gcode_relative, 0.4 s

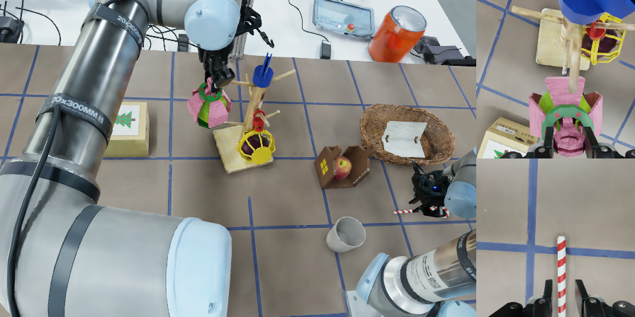R 353 -516 51, 0 0 -100, 100 7 0, 25. L 553 133 353, 0 0 -100, -91 -41 0, 31. Camera 1 199 954, 49 -16 -86, -8 -99 14

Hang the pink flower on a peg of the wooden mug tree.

T1 G91 G1 X0.0 Y0.0 Z0.0 A0.0 B0.0 C0.0 S25.6
T2 G91 G1 X2.7 Y-4.8 Z1.2 A0.0 B0.2 C-2.1 S0.9
